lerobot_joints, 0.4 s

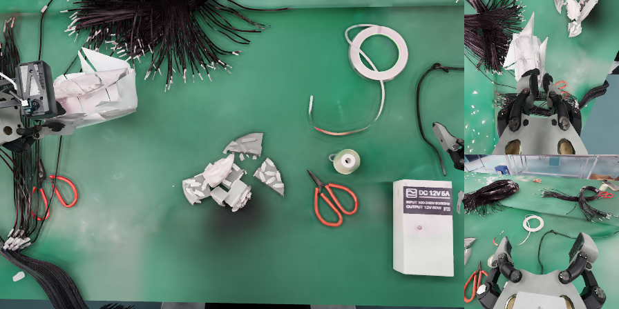R joints -98 -75 114 -113 -64 -30 29, 460 -343 175, 94 25 -25, 26 -97 0, 120. L joints -8 -16 7 -94 22 -57 -36, 435 313 234, 17 -48 -86, -98 -20 -8, 6. Camera 301 4 874, 13 5 -99, 1 -100 -5
{"right_j1.pos": -97.9, "right_j2.pos": -75.2, "right_j3.pos": 113.8, "right_j4.pos": -113.2, "right_j5.pos": -64.0, "right_j6.pos": -29.6, "right_j7.pos": 28.6, "right_grip.pos": 100, "left_j1.pos": -8.4, "left_j2.pos": -15.7, "left_j3.pos": 7.1, "left_j4.pos": -93.9, "left_j5.pos": 22.0, "left_j6.pos": -57.3, "left_j7.pos": -36.5, "left_grip.pos": 5}

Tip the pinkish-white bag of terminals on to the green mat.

{"right_j1.pos": -97.9, "right_j2.pos": -75.2, "right_j3.pos": 113.8, "right_j4.pos": -113.2, "right_j5.pos": -64.0, "right_j6.pos": -29.6, "right_j7.pos": 28.6, "right_grip.pos": 100, "left_j1.pos": -3.0, "left_j2.pos": -14.7, "left_j3.pos": 8.7, "left_j4.pos": -95.1, "left_j5.pos": 34.1, "left_j6.pos": -54.3, "left_j7.pos": -24.8, "left_grip.pos": 0}
